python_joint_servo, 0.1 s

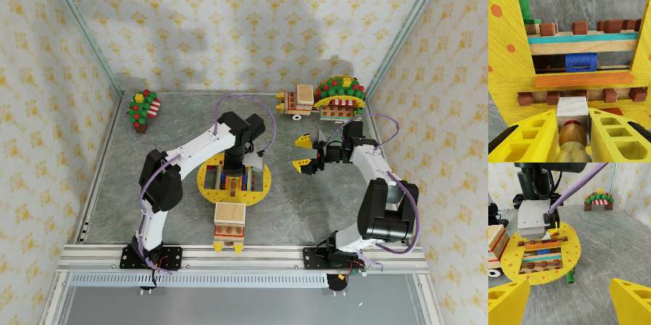R joints -8 87 57 -44 -74 -72, 298 -180 198, 19 95 -26, 98 -20 -2, 74. L joints -42 118 109 -83 -1 47, 271 29 132, -1 4 -100, -100 5 2, 25. Camera -165 3 954, 49 -1 -87, 0 -100 1
right.servo_j([-0.131, 1.512, 0.994, -0.767, -1.300, -1.262])
right.gripper.move(0.074)
left.servo_j([-0.741, 2.063, 1.898, -1.445, -0.012, 0.819])
left.gripper.move(0.025)

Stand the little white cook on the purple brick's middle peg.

right.gripper.move(0.073)
left.servo_j([-0.764, 2.019, 1.844, -1.421, -0.021, 0.807])
left.gripper.move(0.000)
